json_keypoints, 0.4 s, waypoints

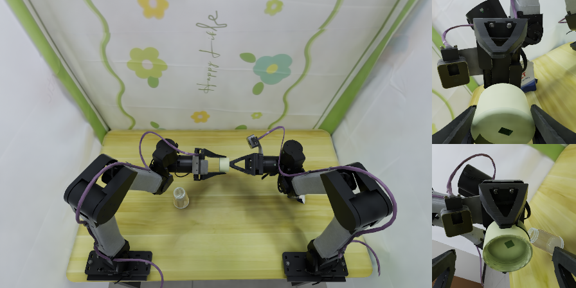R 267 -45 202, 1 100 -1, 48 -1 -88, 84. L 266 -10 198, -1 -100 -2, -88 1 -47, 46. Camera -128 24 908, 56 -2 -83, 0 -100 2
{"right": {"points": [266.6, -164.9, 203.1, 242.1, -44.3, 247.6, 292.5, -45.5, 156.2]}, "left": {"points": [266.8, 110.3, 200.1, 237.1, -9.3, 182.7, 295.1, -10.1, 213.7]}}

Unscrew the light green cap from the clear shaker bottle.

{"right": {"points": [266.4, -147.8, 202.1, 241.9, -27.2, 247.0, 292.9, -28.6, 154.6]}, "left": {"points": [266.8, 110.3, 200.1, 245.2, -9.4, 187.0, 287.0, -10.0, 209.4]}}
